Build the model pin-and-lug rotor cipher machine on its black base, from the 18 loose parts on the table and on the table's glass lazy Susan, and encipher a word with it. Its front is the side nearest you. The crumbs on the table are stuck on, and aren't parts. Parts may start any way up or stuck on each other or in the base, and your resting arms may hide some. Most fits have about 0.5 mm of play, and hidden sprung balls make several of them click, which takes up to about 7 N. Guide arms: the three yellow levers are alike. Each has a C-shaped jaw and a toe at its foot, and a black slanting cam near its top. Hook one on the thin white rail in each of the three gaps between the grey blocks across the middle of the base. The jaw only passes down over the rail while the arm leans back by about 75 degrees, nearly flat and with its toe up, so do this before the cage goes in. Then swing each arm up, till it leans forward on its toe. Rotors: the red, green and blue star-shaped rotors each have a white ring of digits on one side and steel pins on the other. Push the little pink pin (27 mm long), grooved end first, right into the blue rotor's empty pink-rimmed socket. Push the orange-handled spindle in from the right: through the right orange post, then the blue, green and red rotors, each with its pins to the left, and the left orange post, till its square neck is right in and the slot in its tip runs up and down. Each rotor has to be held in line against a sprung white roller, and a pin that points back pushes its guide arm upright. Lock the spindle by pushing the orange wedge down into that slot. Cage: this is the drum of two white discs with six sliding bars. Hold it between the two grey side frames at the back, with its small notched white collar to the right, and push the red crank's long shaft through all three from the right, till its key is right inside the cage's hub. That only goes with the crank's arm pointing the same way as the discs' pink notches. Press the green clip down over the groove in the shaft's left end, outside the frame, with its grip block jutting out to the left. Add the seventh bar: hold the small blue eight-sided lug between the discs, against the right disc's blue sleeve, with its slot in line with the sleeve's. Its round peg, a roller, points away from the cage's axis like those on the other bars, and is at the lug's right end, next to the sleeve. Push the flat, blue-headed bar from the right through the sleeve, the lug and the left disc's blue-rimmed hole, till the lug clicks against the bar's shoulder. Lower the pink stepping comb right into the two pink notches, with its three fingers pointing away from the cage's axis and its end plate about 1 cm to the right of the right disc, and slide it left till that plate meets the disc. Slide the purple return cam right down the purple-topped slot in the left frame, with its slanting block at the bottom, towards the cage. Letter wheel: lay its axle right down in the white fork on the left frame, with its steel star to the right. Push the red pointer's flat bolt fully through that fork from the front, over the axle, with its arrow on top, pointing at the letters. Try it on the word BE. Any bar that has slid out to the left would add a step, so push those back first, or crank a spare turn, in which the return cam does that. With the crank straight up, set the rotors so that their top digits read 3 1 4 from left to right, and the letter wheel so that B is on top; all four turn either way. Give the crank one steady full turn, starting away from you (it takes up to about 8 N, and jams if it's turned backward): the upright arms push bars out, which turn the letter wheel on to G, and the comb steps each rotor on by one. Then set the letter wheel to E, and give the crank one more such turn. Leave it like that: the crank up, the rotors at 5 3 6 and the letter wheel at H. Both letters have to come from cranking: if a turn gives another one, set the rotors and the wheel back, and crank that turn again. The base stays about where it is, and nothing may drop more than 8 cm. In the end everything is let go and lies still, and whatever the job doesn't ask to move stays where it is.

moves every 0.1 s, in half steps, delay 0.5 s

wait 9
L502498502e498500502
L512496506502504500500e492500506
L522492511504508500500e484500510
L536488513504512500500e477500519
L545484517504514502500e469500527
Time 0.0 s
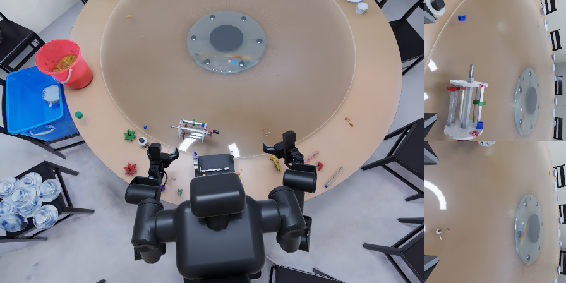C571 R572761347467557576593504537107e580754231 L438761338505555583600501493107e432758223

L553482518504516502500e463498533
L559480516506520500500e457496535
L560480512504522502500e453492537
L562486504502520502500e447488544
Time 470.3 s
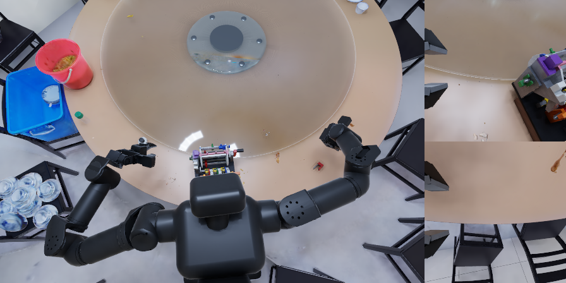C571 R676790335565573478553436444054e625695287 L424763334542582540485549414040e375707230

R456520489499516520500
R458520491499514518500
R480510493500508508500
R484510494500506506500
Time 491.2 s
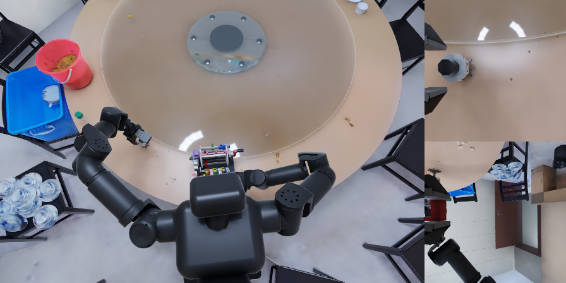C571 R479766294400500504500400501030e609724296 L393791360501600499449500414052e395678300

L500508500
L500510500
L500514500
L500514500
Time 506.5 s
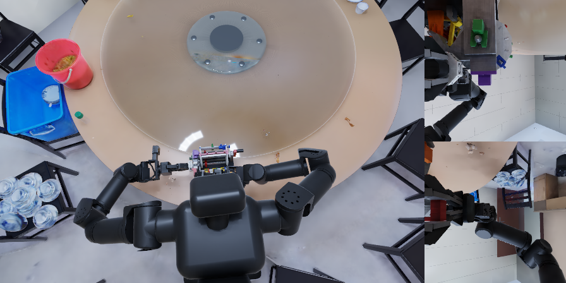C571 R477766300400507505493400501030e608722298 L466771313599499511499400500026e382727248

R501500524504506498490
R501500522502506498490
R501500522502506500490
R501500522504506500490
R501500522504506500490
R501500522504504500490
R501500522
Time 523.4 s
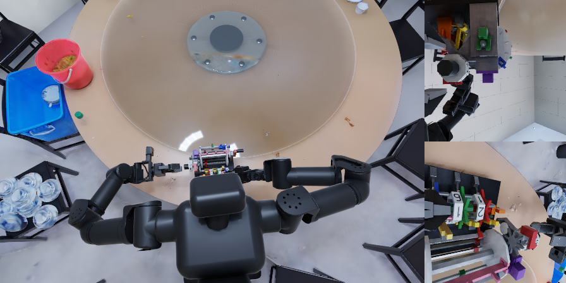C571 R515777304431571515491472596000e628700280 L458771312599499512499400500055e380723248

R505528462
R503528460
R501530478
R500532498
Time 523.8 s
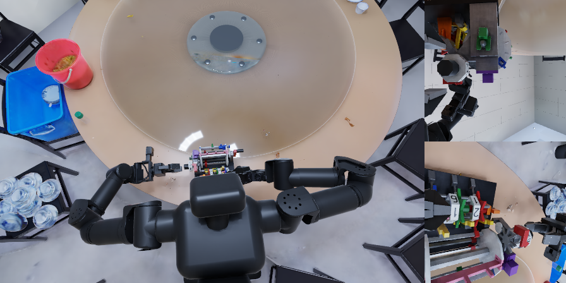C571 R515773302431571515491471595000e629699278 L458771312599499512499400500055e380723248

R500526510
R500518508
R500502510
R500488512
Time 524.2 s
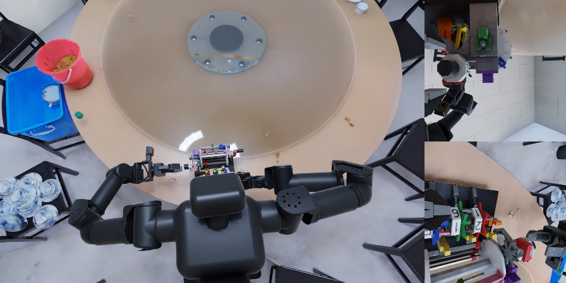C571 R515778296431571515491471595000e629700277 L458771312599499512499400500055e380723248

R499480518
R499480522
R499484524
R499486526
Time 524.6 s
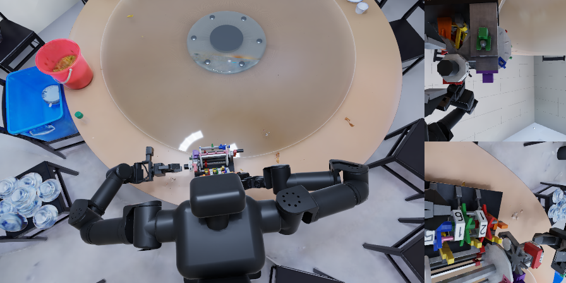C571 R515782297431571515491472596000e628702279 L458771312599499512499400500055e380723248

R499490528
R499492530
R499496518
R500496510
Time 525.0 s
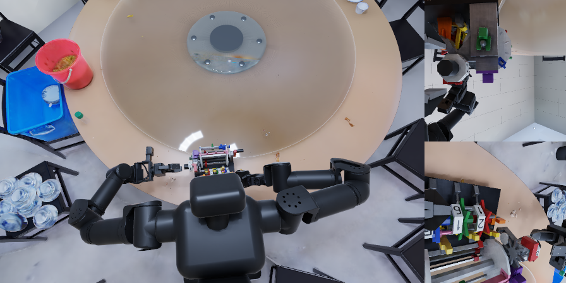C571 R515779299431571514491472596000e628701279 L458771312599499512499400500055e380723248

R500486500
R502478498
R500472496
R502472496
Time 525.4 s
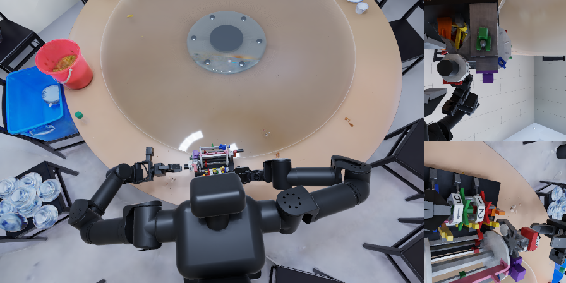C571 R515778303431571515491472596000e628700280 L458771312599499512499400500055e380723248

R478482497
R456494497
R444494496
R446494496
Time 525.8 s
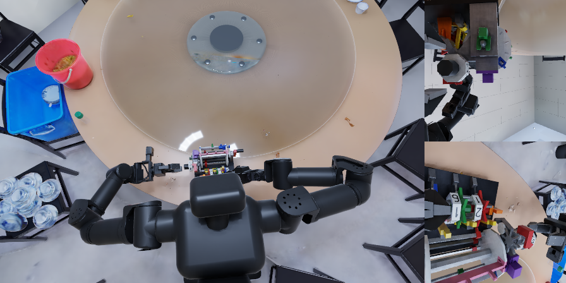C571 R515775303431571514491472596000e628700280 L458771312599499512499400500055e380723248

R444496496
R444498496
R446496496
R446496496
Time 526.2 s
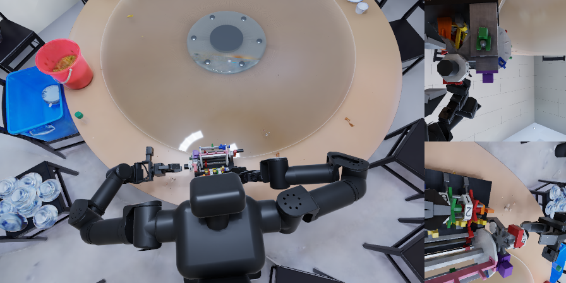C571 R509773302432571515492472596000e625702286 L458771312599499512499400500055e380723248

R466510503
R488524508
R502530506
R502524500
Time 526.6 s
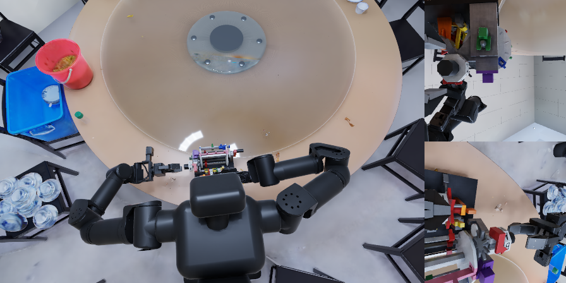C571 R498772300431571515492472596000e615709298 L458771312599499512499400500055e380723248

R502516490
R501510480
R501510478
R501514478
